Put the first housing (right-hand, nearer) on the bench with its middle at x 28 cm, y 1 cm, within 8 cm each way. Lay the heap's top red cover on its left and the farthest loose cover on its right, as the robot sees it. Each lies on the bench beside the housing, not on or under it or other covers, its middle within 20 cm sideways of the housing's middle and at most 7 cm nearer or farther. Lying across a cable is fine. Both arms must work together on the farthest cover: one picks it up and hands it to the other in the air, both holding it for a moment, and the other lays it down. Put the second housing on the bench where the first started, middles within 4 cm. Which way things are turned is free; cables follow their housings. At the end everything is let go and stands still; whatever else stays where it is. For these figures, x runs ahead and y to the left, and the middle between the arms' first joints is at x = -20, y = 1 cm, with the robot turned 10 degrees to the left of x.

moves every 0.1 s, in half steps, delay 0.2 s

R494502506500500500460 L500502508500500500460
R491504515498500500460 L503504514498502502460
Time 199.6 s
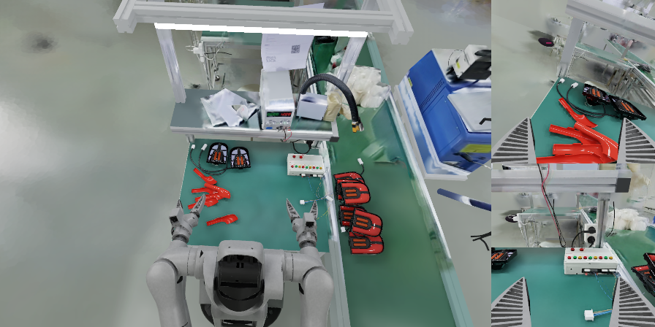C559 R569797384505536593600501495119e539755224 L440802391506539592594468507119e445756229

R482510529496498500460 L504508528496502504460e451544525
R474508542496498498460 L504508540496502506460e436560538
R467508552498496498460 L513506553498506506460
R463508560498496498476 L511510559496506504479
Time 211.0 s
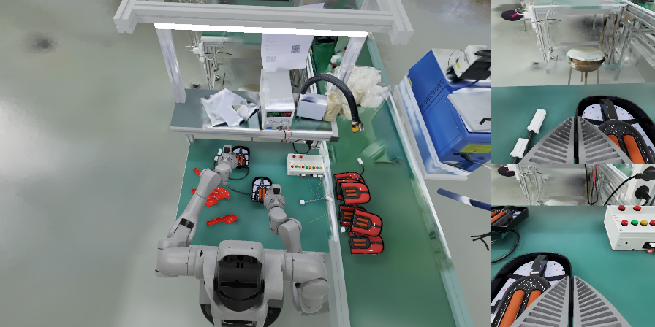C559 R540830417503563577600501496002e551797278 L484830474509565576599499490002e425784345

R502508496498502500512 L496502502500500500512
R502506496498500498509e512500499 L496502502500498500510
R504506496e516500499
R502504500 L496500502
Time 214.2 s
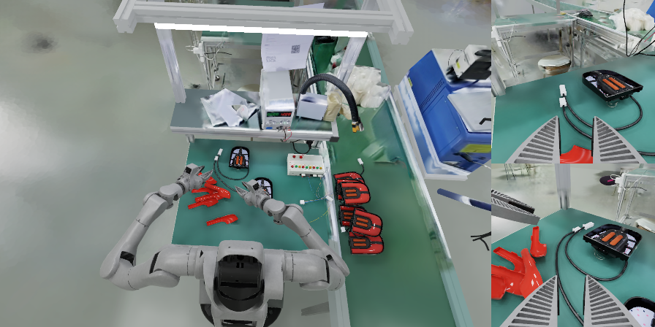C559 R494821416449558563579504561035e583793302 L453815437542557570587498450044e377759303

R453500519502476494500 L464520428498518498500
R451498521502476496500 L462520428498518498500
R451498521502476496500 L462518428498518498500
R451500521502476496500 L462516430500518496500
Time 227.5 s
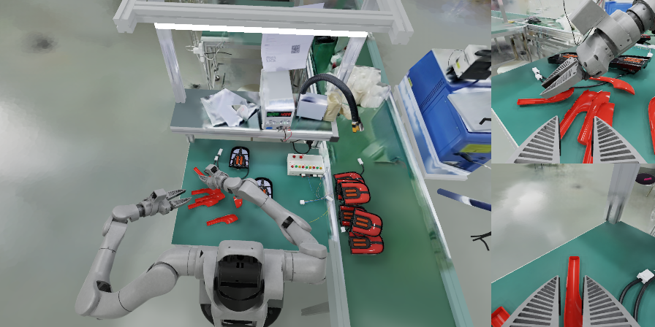C559 R444831439442561554568501573031e550787337 L431817402567553552562499421044e374743276

R483530519
R485526513
R488518509
R492510504
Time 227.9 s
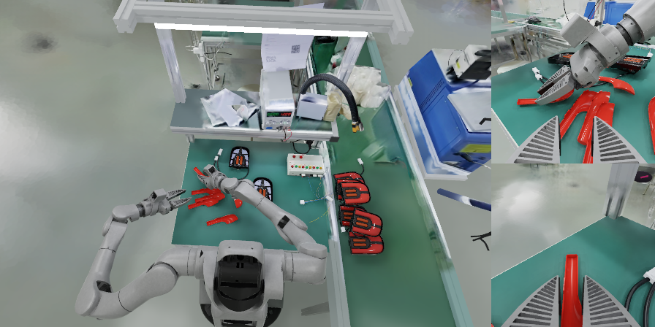C559 R442837443443561555570500572031e547786337 L431817402567553552562499421044e374743276

R494508502
R496504500500502500469
R498502500500502500469
R500504498498500500480
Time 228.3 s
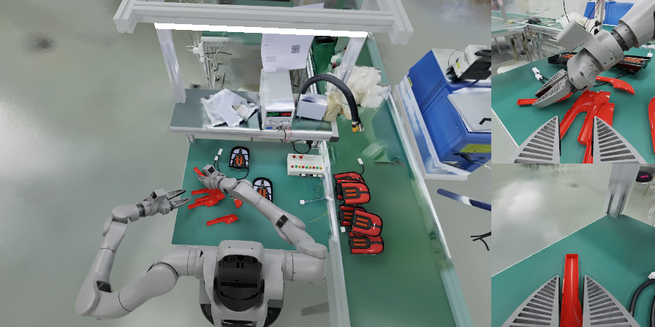C559 R440839444443561555570500571026e545786337 L431817402567553552562499421044e374743276

R500506496498500500481
R500504496498500500481
R500496496
R498488496
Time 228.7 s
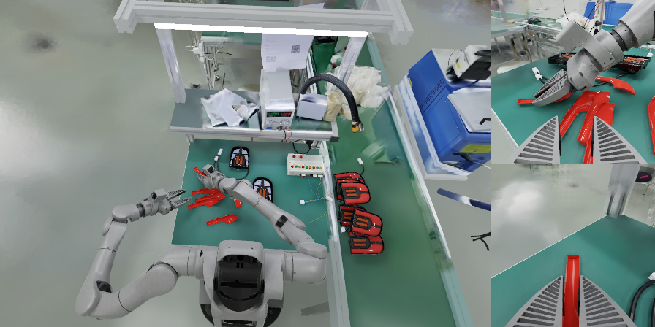C559 R440839444443561555570500571020e545786337 L431817402567553552562499421044e374743276

R494474494
R492464492
R492468494
R494474494
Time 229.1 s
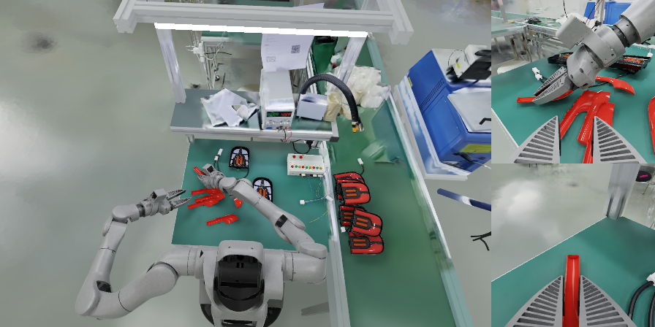C559 R440836443444562555570501571020e545785338 L431817402567553552562499421044e374743276

R496484496
R496492498
R498496500
hold
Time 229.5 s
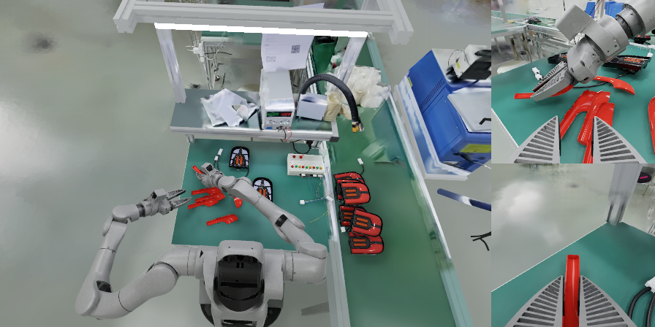C559 R439832442444562555570501571020e544785338 L431817402567553552562499421044e374743276

hold
R504494494500498500490 L506498502500502500500
R511492489500494500490 L512498503498506502500
R527486478500486500490 L526494506498512502500
R540480472500480500490 L539492510498518502500
R552474467500476500490 L547488513500522502500
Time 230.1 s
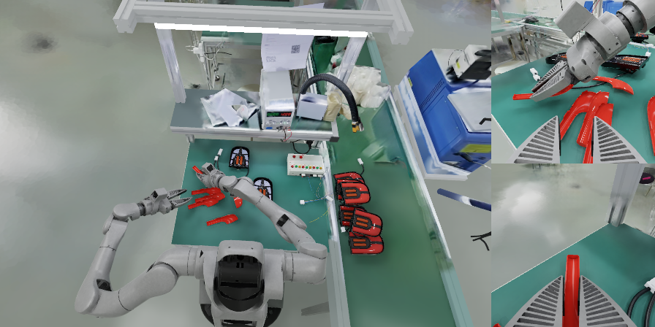C559 R440831441442561553568501574020e548785339 L433817402568554550559499419044e373743278

R560472464500472498490 L549484517500524504500
R543482481502484498490 L531486514500516502500
R543484481502484498490 L531486514500516502500
R544478463500476500490 L543488514500522502500
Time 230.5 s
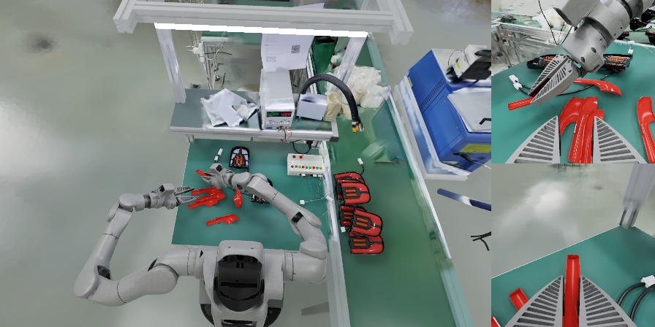C559 R449825434433561543555501584020e563783342 L441816404573556539547499412044e371740289

R556474465500474500490 L549480519502526504500
R558476465500474500490 L545476523502524504500
R560484464502472498490 L545476523502524504500
R562490464502472498490 L544476525502524504500e508498574
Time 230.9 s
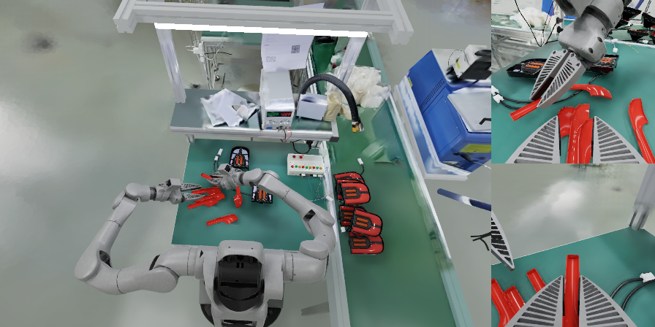C559 R457821426427561531540502592020e576779343 L450815405577557526533499406044e370737302

R564492466502472500490e560474490 L544470529504524506500e512518565
R564492466502472500490e551476487 L545462541506522504500
R562496466502474498490 L544464539506522502500
R558498469502476498490 L540468540506520502500
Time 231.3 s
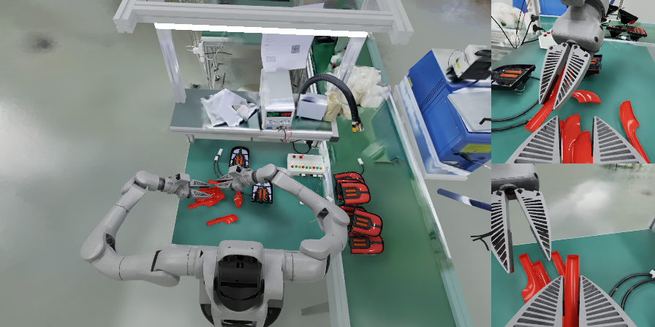C559 R468819417422561514520502598020e589773343 L460815406579560511516497401044e372737317

R537500484502484500490 L528474530506510502500
R528502492502490500490 L525492523504506500500
R521502489502490498490 L524520507500508502500
R519502491502492498490 L522516507500508500500e510504529
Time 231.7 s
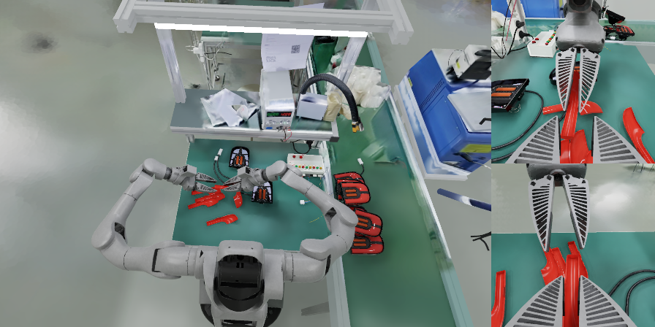C559 R477818411421561503505501600020e595769341 L467812411579561503505499400044e375741327

R512500497 L516510507e505494522
R506502500 L511504513
R504504500 L510510505502502500500
R502504500 L510512503
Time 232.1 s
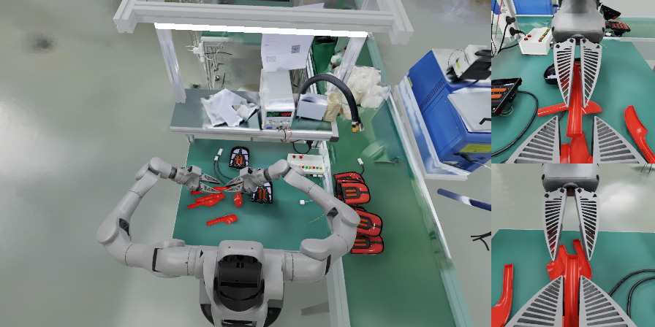C559 R480818410421561501501501600020e597768341 L471816411579562499500498400044e377743332

R502504500 L506510502e501492510
R502504500 L506510500e501486510
L502502508
L504502506
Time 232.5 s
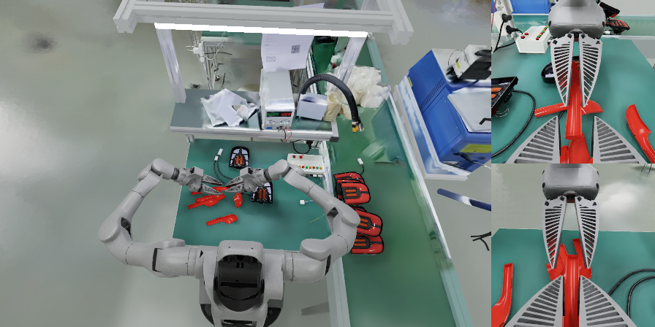C559 R480818410421561501501500600020e597768341 L473819410578562498499498400044e378743333

L506504504
L506504502500502500460
L502502502500502500460
L500500502502500500476
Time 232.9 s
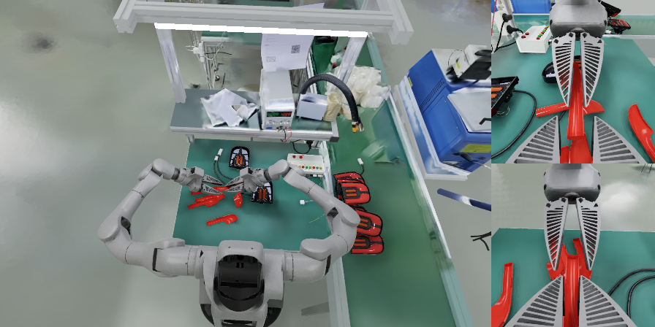C559 R480818410421561501501500600020e597768341 L473820411579562499499499400034e378743334

L500500500502500500479
L500500500500500500479
L500500502500500500479
hold
